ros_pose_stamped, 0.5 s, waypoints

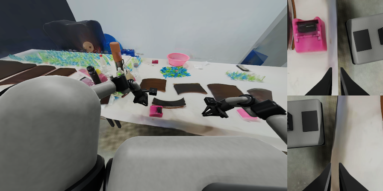R 342 -309 176, 4 50 -87, 100 -8 0, 10. L 407 48 197, -9 -45 -89, -98 19 0, 10. Base. Camera 63 61 632, 70 1 -72, 0 -100 -1
right_pose: {position: {x: 0.3416, y: -0.3091, z: 0.1756}, orientation: {x: -0.712, y: -0.653, z: -0.190, w: 0.175}}
right_gripper: {position: 0.0099}
left_pose: {position: {x: 0.4066, y: 0.0476, z: 0.1966}, orientation: {x: 0.618, y: -0.750, z: 0.148, w: 0.182}}
left_gripper: {position: 0.0105}
base: {forward: 0.0000, left: 0.0000, turn_left: 0.000}

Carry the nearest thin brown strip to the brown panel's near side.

right_pose: {position: {x: 0.3416, y: -0.3091, z: 0.1756}, orientation: {x: -0.711, y: -0.654, z: -0.190, w: 0.175}}
right_gripper: {position: 0.0097}
left_pose: {position: {x: 0.4067, y: 0.0477, z: 0.1966}, orientation: {x: 0.618, y: -0.750, z: 0.148, w: 0.182}}
left_gripper: {position: 0.0104}
base: {forward: 0.0245, left: -0.0047, turn_left: 0.009}
